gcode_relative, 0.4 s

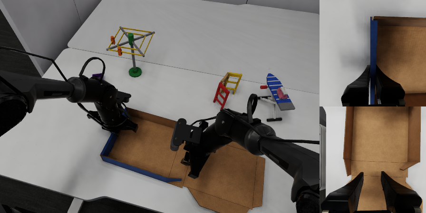R 291 -68 72, 0 37 -93, 100 -3 -1, 39. L 336 176 25, 3 0 -100, -7 -100 0, 8. Camera 5 -61 689, 57 15 -81, 25 -97 0

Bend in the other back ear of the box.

T1 G91 G1 X-43.6 Y-7.4 Z-4.0 A0.0 B0.0 C0.0 S40.1
T2 G91 G1 X0.0 Y0.0 Z0.0 A0.0 B0.0 C0.0 S0.0
